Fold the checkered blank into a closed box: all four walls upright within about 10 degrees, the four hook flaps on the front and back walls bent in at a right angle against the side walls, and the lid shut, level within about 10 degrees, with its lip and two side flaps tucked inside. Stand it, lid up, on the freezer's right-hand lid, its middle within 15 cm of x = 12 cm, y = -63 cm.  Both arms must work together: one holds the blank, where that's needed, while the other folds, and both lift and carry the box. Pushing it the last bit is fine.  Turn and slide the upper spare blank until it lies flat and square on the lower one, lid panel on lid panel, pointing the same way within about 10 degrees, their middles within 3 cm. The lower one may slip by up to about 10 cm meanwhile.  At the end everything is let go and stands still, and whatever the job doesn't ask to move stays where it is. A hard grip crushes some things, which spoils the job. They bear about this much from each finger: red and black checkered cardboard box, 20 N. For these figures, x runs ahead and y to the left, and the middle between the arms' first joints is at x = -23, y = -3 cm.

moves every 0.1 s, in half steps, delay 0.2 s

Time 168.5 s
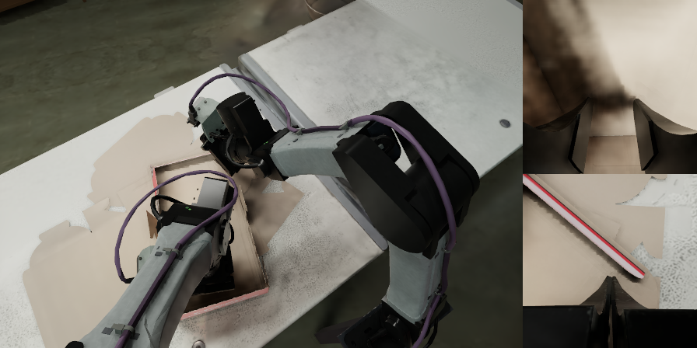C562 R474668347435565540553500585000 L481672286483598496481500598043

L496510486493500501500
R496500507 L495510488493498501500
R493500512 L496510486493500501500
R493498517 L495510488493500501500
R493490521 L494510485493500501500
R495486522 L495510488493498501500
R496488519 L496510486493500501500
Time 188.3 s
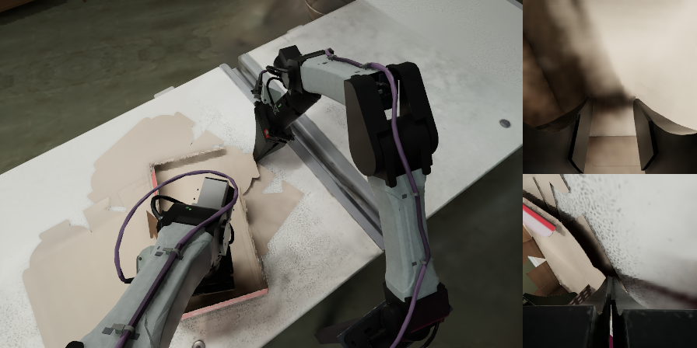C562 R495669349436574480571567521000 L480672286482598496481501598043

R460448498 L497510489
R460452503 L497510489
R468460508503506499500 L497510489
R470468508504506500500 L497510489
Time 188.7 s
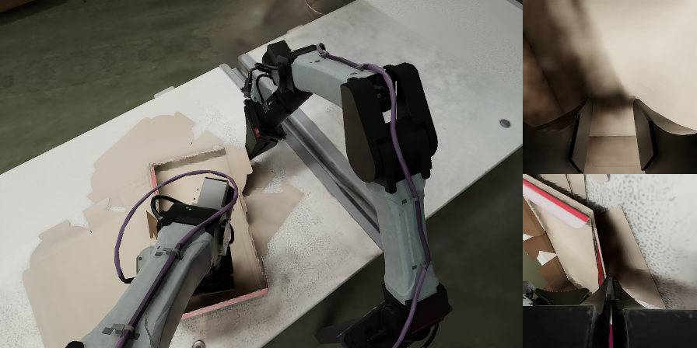C562 R489664345436573478570568522000 L480672286482598496481501598043

R475474511504506500500 L498510487
R477476512504506500500 L497510489
R480478516507504499500 L497510489
R479480521509504500500 L497510489
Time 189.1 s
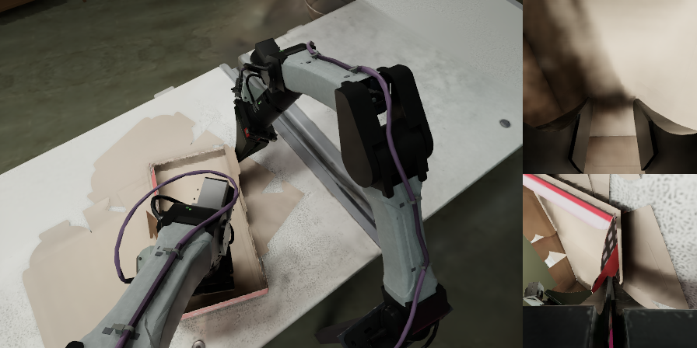C562 R485661343436573477570568520000 L480672286482598496481501598043

R479480521511504501500 L498510487
R479484521509504500500 L497510489
R481486522511504501500 L497510489
R482486524511504501500 L497510489
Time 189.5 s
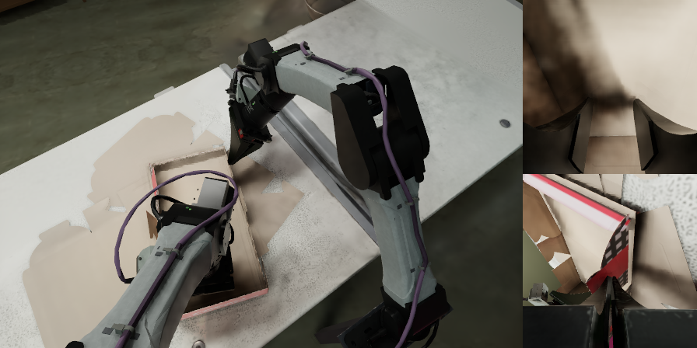C562 R482661342436573476571568520000 L480672286482598496481501598043

R487488527512506502500 L498510487
R490488531512506502500 L497510489
R491488532512504502500 L497510489
R494488531512504502500 L497510489
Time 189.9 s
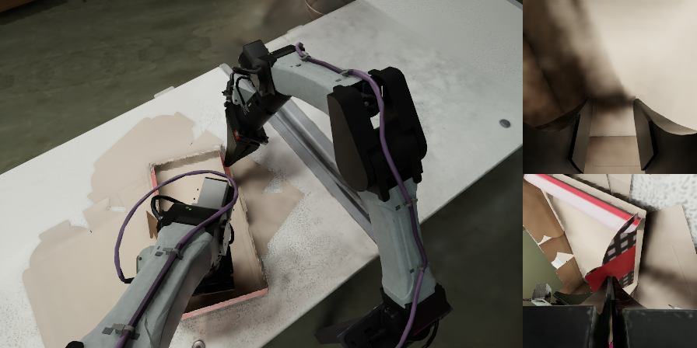C562 R480660340437573475571568518000 L480672286482598496481501598043

R493488533514504503500 L498510487
R493488533514504503500 L497510489
R495490529512502502500 L497510489
R498492524511502501500 L497510489
R500498516507502499500 L498510487
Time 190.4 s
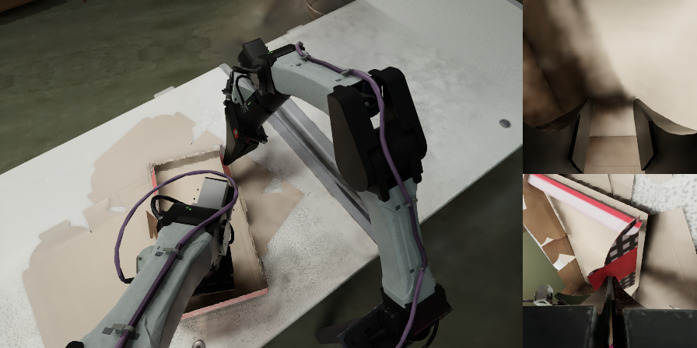C562 R479659342436573476571568519000 L480672286482598496481501598043

R503504506 L497510489
R505504503 L497510489
R503502502 L497510489
L498510487
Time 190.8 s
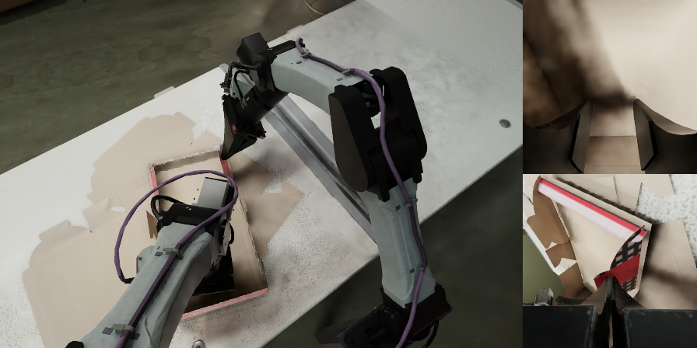C562 R479659344435573479570568521000 L480672286482598496481501598043

L498510487
L497510489
L497510489
R518506512 L497510489
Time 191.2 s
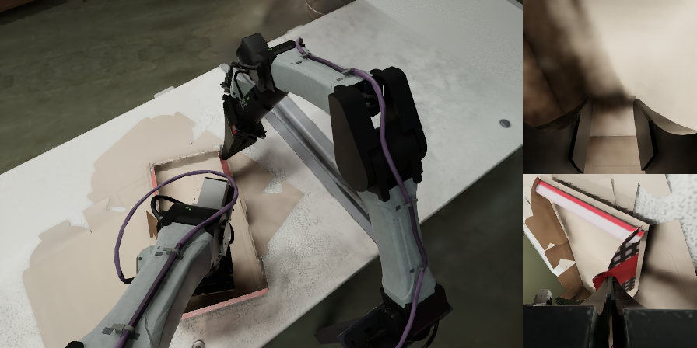C562 R479659344435574480570568521000 L480672286482598496481501598043

R536510525500498500500 L498510487
R539526540 L497510489
R538546542 L497510489
R530568528491496495500 L497510489
R524580506483494493500 L498510487
R514580492482494492500 L498510487
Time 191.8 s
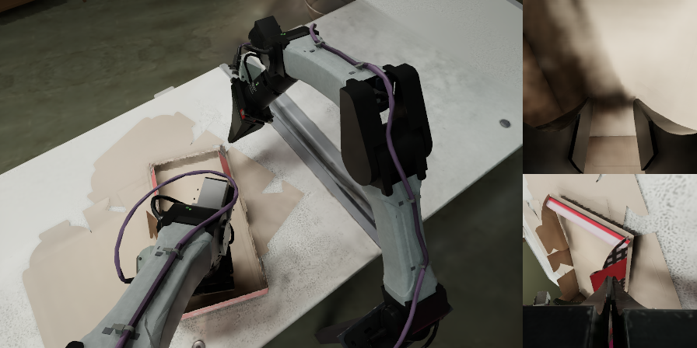C562 R482656354433573487569568526000 L480672286482598496481501598043

R509568491483494493500 L497510489
R505562491486496497500 L497510489
R505560491486496497500 L497510489
R504560489486496497500 L497510489
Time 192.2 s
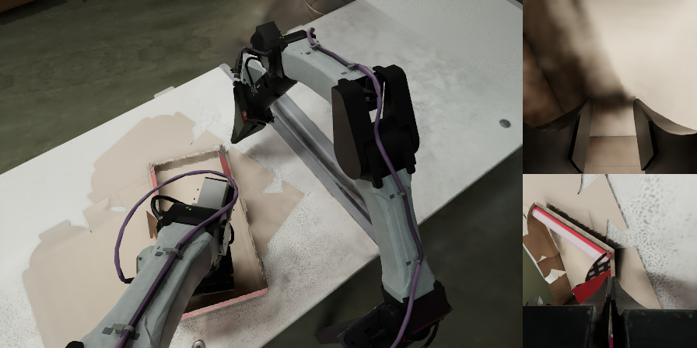C562 R483662356434573485569568525000 L480672286482598496481501598043

R500560488486496497500 L497510489
R498560483486496497500 L498510487
R496558482489496496500 L498510487
R498554483488496498500 L497510489
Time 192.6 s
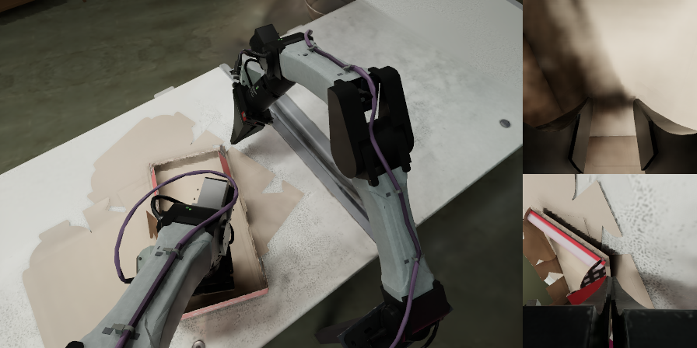C562 R483664357434574485570567525000 L480672286482598496481501598043

R500552484489498496500 L497510489
R501552482487498495500 L497510489
R501552482486498497500 L497510489
R501552482489496496500 L497510489
R501552482489496496500 L498510487
R500544484489498496500 L498510487
R500526488492498498500 L497510489
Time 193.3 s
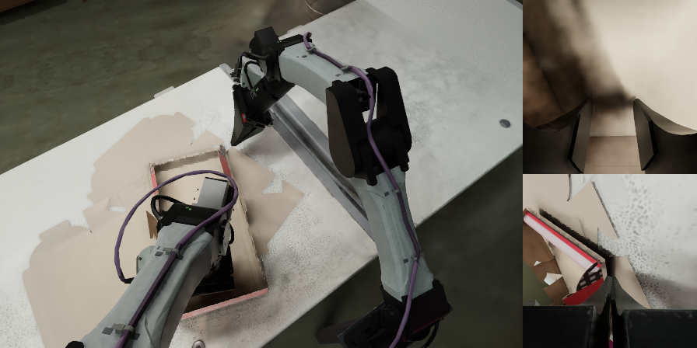C562 R483666357435574483570567523000 L480672286482598496481501598043

R499508493 L497510489
L497510489
L497510489
L497510489
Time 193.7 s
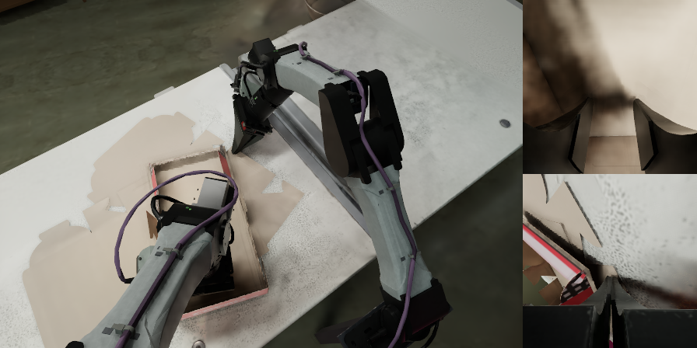C562 R483671355436574480571567521000 L480672286482598496481501598043

L498510487
L498510487
L497510489
L497510489
L497510489
L498510487
R488496498 L497510489
R475496495 L497510489
R464496494 L497510489
R457494494 L497510489
R466494499 L498510487
R479496504 L498510487
